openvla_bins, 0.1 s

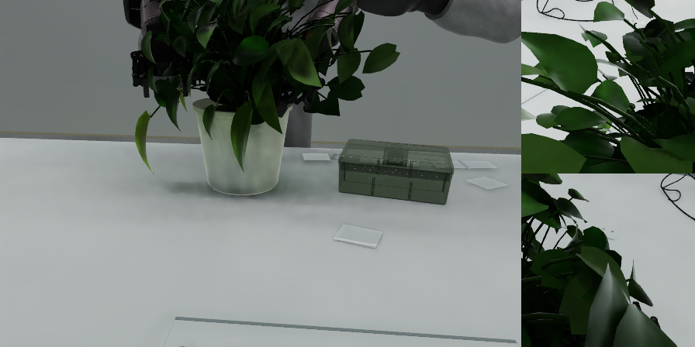R -131 -123 608, 20 74 -64, -97 7 -22, 45. L 23 -94 616, -49 83 -27, -72 -22 66, 8. Camera 245, 1 -95 -32

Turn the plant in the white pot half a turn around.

132 129 133 135 122 128 157 130 127 130 128 117 124 0
